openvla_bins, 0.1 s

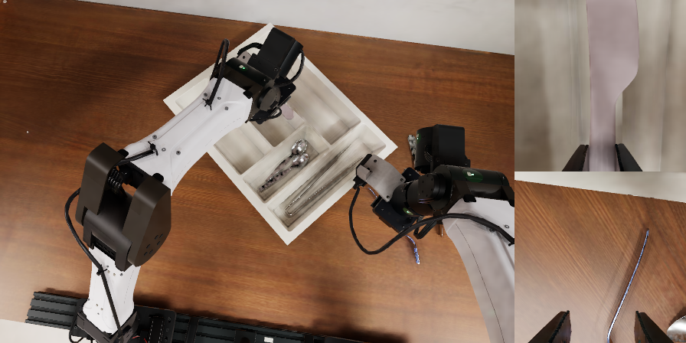R 250 64 651, -5 17 98, 66 -73 16, 34. L 35 -162 721, 20 -15 97, 70 -67 -25, 15. Camera 747, 0 -27 -96

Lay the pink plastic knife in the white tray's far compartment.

130 129 128 127 128 131 95 134 127 131 128 129 128 0
